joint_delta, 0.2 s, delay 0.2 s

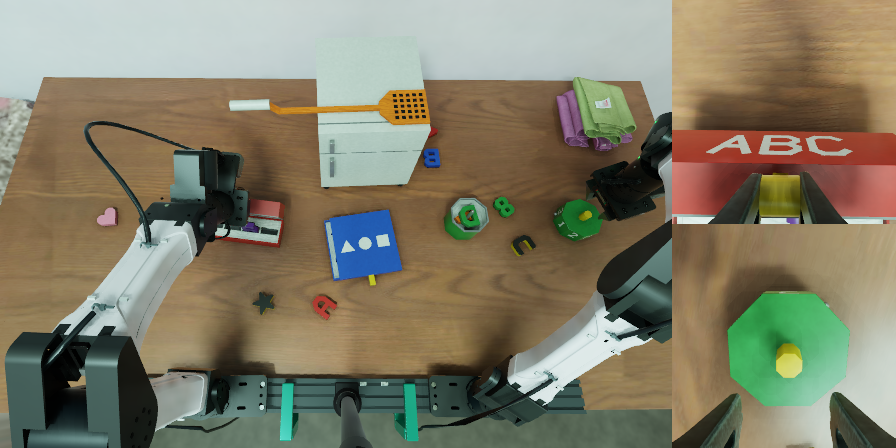R joints -33 124 103 -62 7 39, 363 -518 101, 4 -18 -98, -96 -28 1, 41. L joints -3 87 51 -22 3 4, 367 229 111, 53 -7 -85, -13 -99 1, 18. Camera 67 33 794, 34 -1 -94, 0 -100 1

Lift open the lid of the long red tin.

R500500500500500500501 L489618639401486495498
